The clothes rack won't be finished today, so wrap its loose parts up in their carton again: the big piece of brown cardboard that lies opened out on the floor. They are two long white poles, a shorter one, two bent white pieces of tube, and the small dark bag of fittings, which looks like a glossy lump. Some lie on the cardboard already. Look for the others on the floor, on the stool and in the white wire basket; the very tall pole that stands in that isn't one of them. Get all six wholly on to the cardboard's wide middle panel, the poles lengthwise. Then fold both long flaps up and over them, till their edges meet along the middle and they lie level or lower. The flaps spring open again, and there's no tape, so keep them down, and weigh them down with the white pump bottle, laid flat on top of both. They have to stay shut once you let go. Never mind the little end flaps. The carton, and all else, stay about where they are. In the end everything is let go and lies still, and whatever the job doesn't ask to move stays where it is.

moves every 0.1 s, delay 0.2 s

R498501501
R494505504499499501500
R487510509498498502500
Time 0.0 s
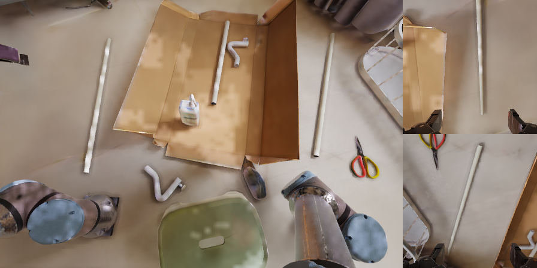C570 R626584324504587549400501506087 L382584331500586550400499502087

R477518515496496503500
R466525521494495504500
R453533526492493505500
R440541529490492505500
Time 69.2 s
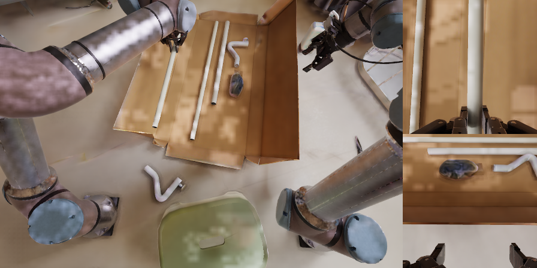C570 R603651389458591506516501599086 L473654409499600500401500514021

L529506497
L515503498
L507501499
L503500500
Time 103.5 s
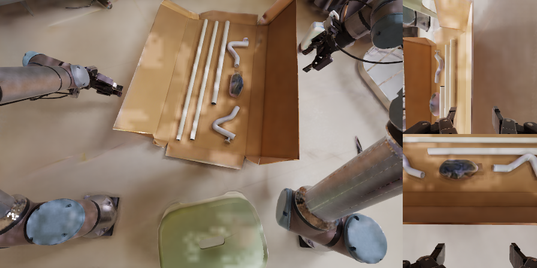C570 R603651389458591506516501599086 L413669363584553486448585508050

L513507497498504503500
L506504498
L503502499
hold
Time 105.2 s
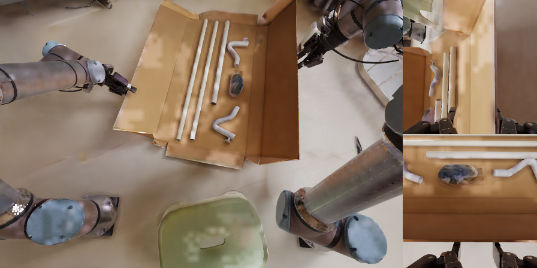C570 R596651390458591506516500599034 L423667362580556478444583509050

R477494504500500500481 L512477497503500501500
R477491504500500500492 L512477497504501502500
R478489504500500500494 L513478497505501502500
R478488504 L513478496505501503500
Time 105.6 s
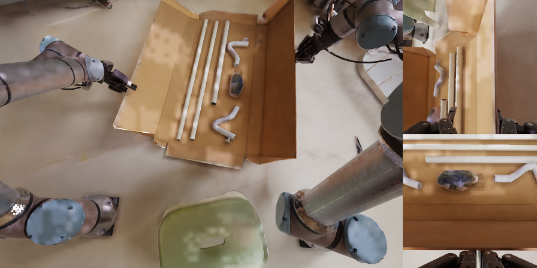C570 R591651391458591506516500599001 L425661362580557479444582510050

R478487504 L514479496505501503500
R478487504 L514480495506501504500
R478487504 L515480495506501504500
R477488504 L516481495506501504500
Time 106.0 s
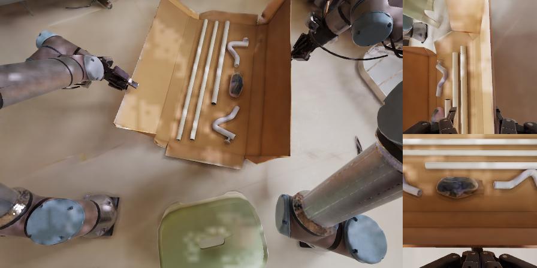C570 R586648392458591506516501599000 L429656361578559481442580514050

R477489504 L516481495506501504500
R476489504 L517482495506501504500
R476490504 L517482495507501504500
R476491504 L518483495507501503500
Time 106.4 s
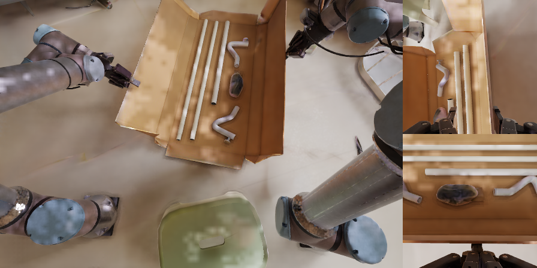C570 R580646393458591506516501599000 L432652360576563483440578518050

R476492504 L518483495507501503500
R475493504 L519484495506500503500
R475494505 L519484495506500504500
R475495505 L519485495506500504500
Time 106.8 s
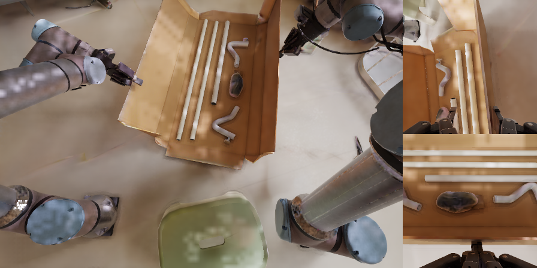C570 R575644393458591506516501599000 L437648359574566486438575523050

R475497505 L520486495506501504500
R475497505 L520486495507501504500
R475498505 L521487495507501504500
R475499505 L521488495507501504500
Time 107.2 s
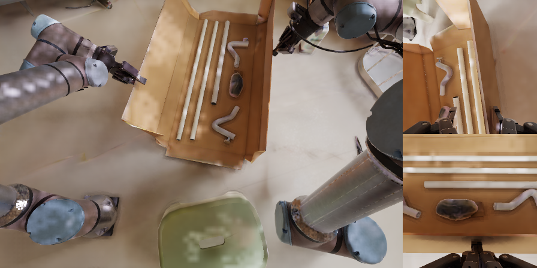C570 R569643394458591506516500599000 L441644358572569489435571526050

R475500505 L522488495507501503500
R475501505 L522489494506501503500
R475501505 L522489494506501503500
R475502505 L522490494506501504500
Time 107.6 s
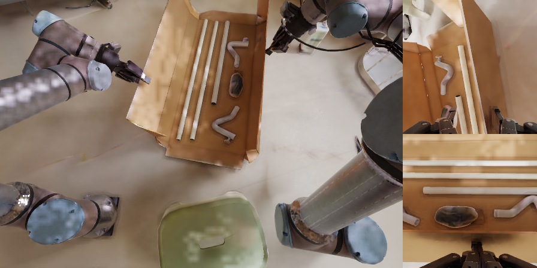C570 R563643395458591506516500599000 L446642357569572493433568531050

R475503504 L523491494506501504500
R475504504 L523492494506501504500
R475505504 L523493495507501504500
R476506504 L523494495507501504500
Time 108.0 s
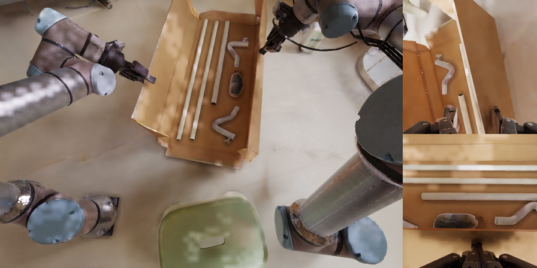C570 R558643396458591506516500599000 L451640356567574495432565534050

R476506505 L523494495507501503500
R476507505 L524495494507501503500
R476507505 L524495494506501503500
R477509504 L524496494506500504500
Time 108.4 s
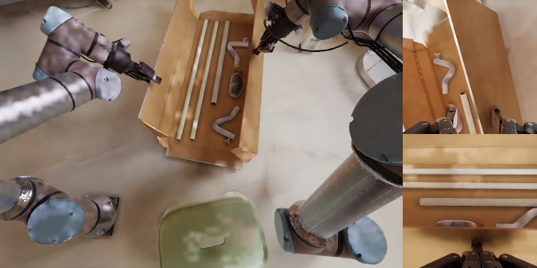C570 R552644397458591506516500599000 L457638355565576500430560539050

R477510504 L524497494506500504500
R477510504 L524498494506500504500
R477511504 L524498494507501504500
R478512504 L524499494507501504500
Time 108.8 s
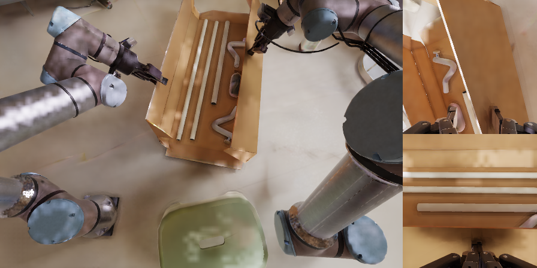C570 R546646398458591506516500599000 L463637354562578503428556542050

R478512504 L524500494507501504500
R479513504 L524501495506501503500
R479513504 L524501495506501503500
R480515504 L524502495506501503500
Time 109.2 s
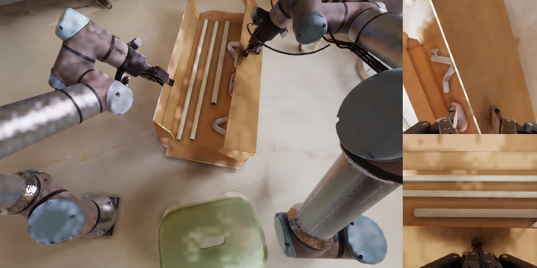C570 R541649399458591506516500599000 L469637353560580507427551545050

R480515504 L524503495506501504500
R481516504 L524504494507501504500
R481516504 L524505494507501504500
R482517503 L523505494507501504500
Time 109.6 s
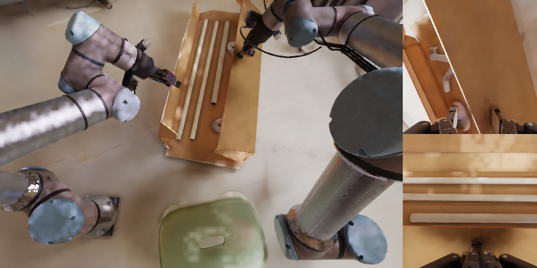C570 R536653400458591506516500599000 L474638352557581511426546548050

R482518503 L523506494507501504500
R483519503 L523507495506501503500
R483519503 L523508495506501503500
R484520503 L522509495506501504500
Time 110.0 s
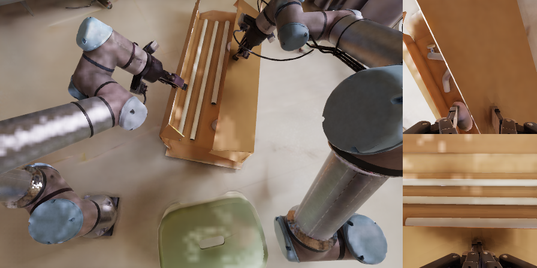C570 R532657400458591506516500599000 L480639351555582515425541551050

R485520503 L522510495506500504500
R485521503 L522511495506500504500
R486521502 L522511495506500504500
R487522502 L521512495507501504500
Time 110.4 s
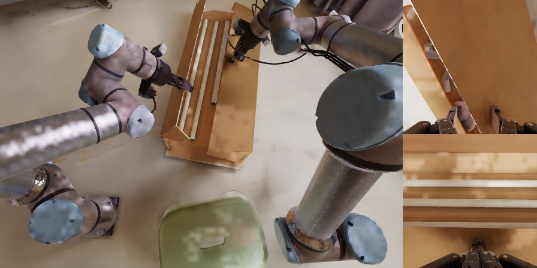C570 R529661401458591506516500599000 L485641350552583519424536554050

R488522502 L521513495507501504500
R489523502 L520514495507501504500
R489524501 L520514495506501504500
R492519500 L520515496506501504500
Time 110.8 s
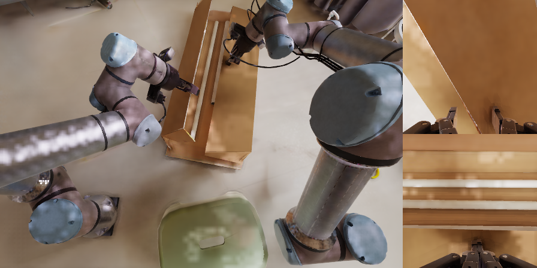C570 R526666402458591507516500599000 L491644349550583523423530556050

R494514500 L519516496506501504500
R496509500 L519516496506501504500
R498505499 L518517496506501504500
R499503499 L518517496507501504500
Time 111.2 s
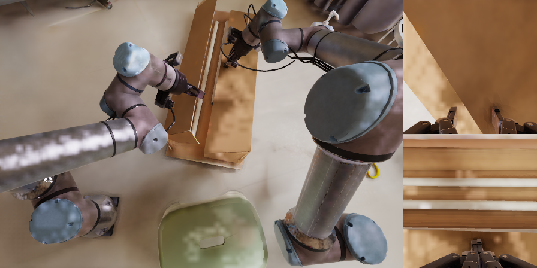C570 R524670402458591507516500599000 L495647348547584527422525558050

R499502499 L517518496507501504500
R499502499 L517518496507501504500
L516519496507501504500
L515520496506501504500
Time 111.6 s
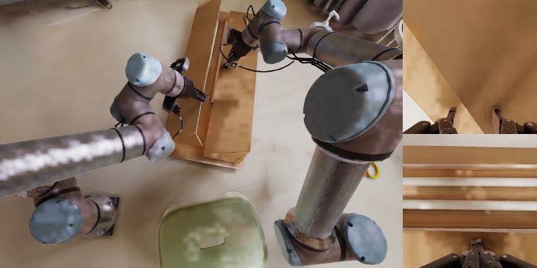C570 R524670402458591506516500599000 L500651348545584532422519560050

L515520496506501504500
L514521497506501504500
L514520497506501504500
L510516498505500503500
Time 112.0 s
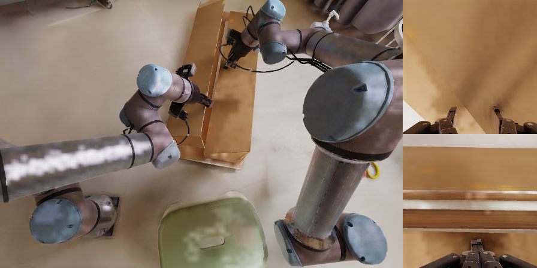C570 R523671402458591506516500599000 L503656347542583536422513561050

L509515498505500503500
L508515498504500502500
L508515498504500502500
L507515498504501502500
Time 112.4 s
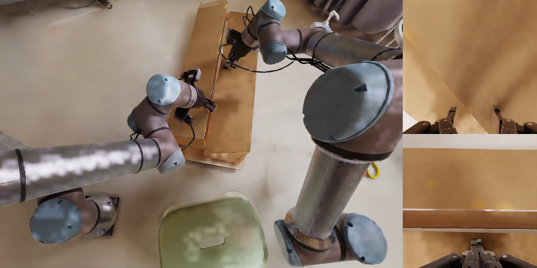C570 R523671402458591506516500599000 L506659347540583539422509562050

L507514498504501503500
L506514498504501503500
L505512498503501503500
L504511498503500502500
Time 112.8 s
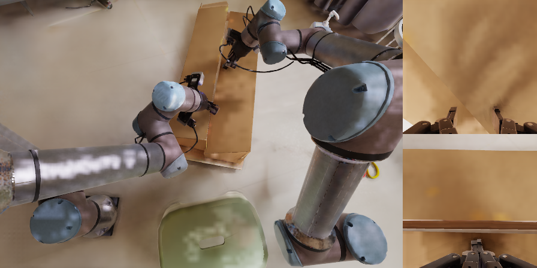C570 R523671402458591506516500599000 L508662346540582542422506562050

L503510498
L502510499
L502509499
L502509499501500501500
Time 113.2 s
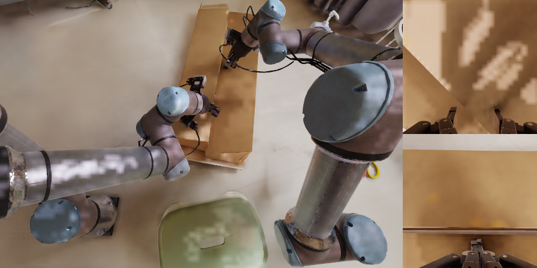C570 R523671402458591506516500599000 L509665346538581544422503563050

L502508499
L502508499
L501507499
L501507499501501501500
